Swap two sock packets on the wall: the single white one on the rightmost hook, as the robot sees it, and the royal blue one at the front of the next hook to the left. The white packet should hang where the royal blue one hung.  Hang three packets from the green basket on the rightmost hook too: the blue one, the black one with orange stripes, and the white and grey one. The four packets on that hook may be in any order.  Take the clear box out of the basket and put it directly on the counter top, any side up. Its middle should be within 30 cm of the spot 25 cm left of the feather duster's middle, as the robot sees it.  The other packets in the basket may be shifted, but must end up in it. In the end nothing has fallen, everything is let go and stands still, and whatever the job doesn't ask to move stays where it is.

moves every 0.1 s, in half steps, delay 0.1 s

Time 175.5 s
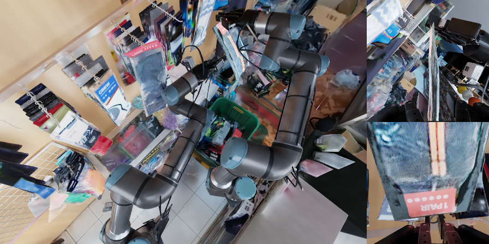C569 R534647426424534555439491421017 L543672393574505567552431449050

hold
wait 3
L515496509497498498500
L548486529489498491500
L582478545481496486500
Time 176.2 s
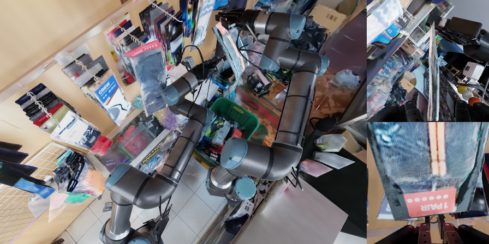C569 R533647426424533555439491421017 L543672394574505568552431449050

L592480549478496482500
L573484537482496487500
L549492523487498490500
L528496512493498496500
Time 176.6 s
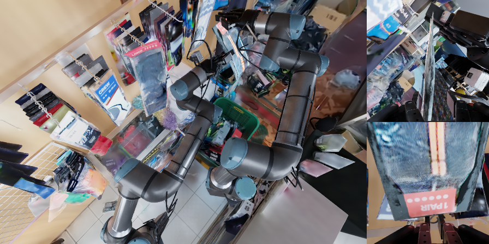C569 R533647426424533555439491421017 L552670399573506568548424455050

L515500507
L507502504
L505502503
hold
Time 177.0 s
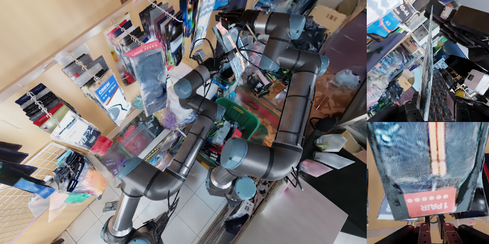C569 R533647426424533555439491421017 L555669400572507569547423457050

hold
hold
hold
L498500499500502500460
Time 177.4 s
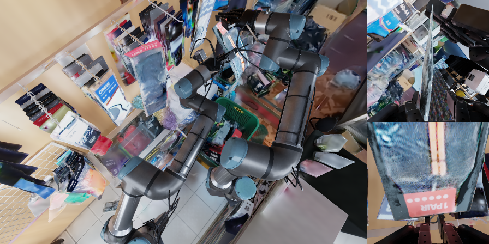C569 R533647426424533555439491421017 L555669400572507569547423458050

L498500499500502500460
L498500499500502500460
hold
L497498501501500498464
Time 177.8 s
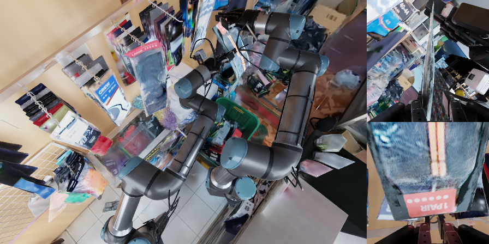C569 R533647426424533555439491421017 L555670400573507568547423457029

L498498499501500498479
L498498499501498498490
L498498499500498500490
L499500502500498500492
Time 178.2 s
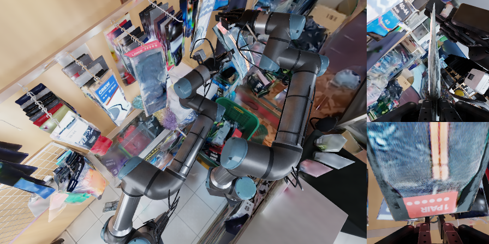C569 R533647426424533555439491421017 L555670400573506568547423457008

L500498500500500500493
L501496498500500500493
L501496498
L501496498
L501496498
L501496498
L501496498
hold
